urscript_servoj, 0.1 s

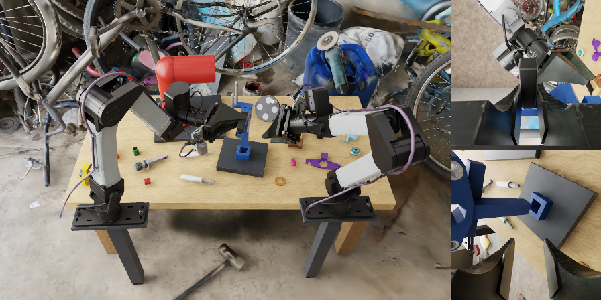R joints 17 65 21 4 -30 34, 229 -152 540, 49 68 -54, 18 -69 -70, 38. L joints -43 102 38 65 71 90, 192 -53 649, -41 -91 1, 1 -1 -100, 18. Camera -578 26 1402, 66 -3 -75, -4 -100 0
servoj([0.2968, 1.1271, 0.3701, 0.0734, -0.5294, 0.5947]) # right
rq_move(145) # right
servoj([-0.7547, 1.7884, 0.6714, 1.1278, 1.2370, 1.5778]) # left
rq_move(202) # left

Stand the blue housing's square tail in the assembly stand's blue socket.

servoj([-0.7559, 1.7971, 0.6651, 1.1229, 1.2257, 1.5906]) # left
rq_move(255) # left
